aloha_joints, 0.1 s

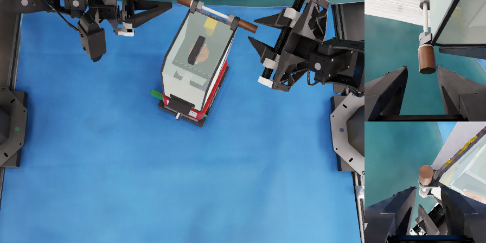R joints -1 -25 34 -47 50 -153, 129 -134 276, 59 53 -61, -81 31 -50, 24. L joints 35 -2 35 63 -43 25, 198 28 266, 8 -99 -13, -25 10 -96, 28. Camera -153 3 790, 22 -1 -97, 1 -100 1
[0.611, -0.035, 0.607, 1.100, -0.742, 0.437, 0.42, -0.017, -0.437, 0.596, -0.825, 0.880, -2.663, 0.35]

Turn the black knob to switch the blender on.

[0.659, -0.159, 0.707, 1.218, -0.752, 0.288, 0.43, 0.074, -0.521, 0.604, -0.821, 0.998, -2.647, 0.37]
